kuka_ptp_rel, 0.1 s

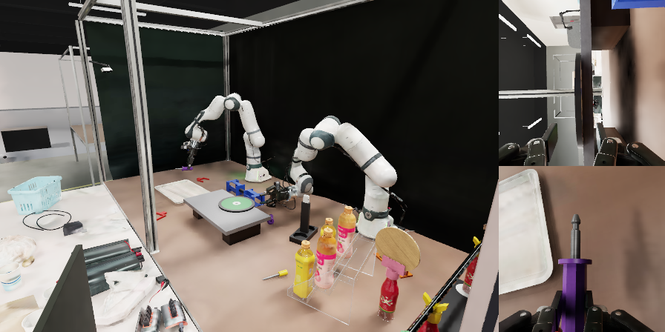R joints -13 16 -34 -133 59 141 -83, 413 -875 93, 40 17 -90, -16 -95 -26, 28. L joints -47 45 -33 -128 123 76 -68, 344 26 109, 99 -14 0, 0 0 -100, 47. Camera 1284 1222 755, -56 -78 -28, -82 58 0

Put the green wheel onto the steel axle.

R: GRIP(0.0)
L: PTP_REL {A1 0.16, A2 0.01, A3 0.09, A4 0.13, A5 0.19, A6 0.21, A7 0.07}
L: GRIP(47.5)
